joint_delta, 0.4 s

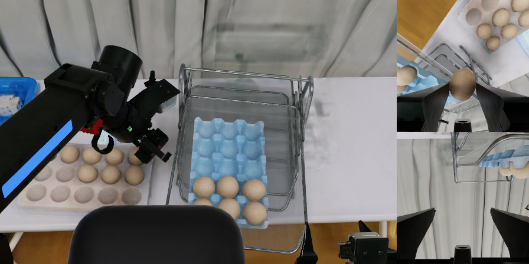R joints 2 4 1 0 1 2, 250 -247 243, 99 2 -12, -2 100 1, 86. L joints -21 113 101 -52 9 25, 435 58 224, 27 -30 -91, 73 69 -1, 41. Camera -7 -5 856, 59 -4 -80, -3 -100 3

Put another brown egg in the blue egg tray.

L371556593478435366493
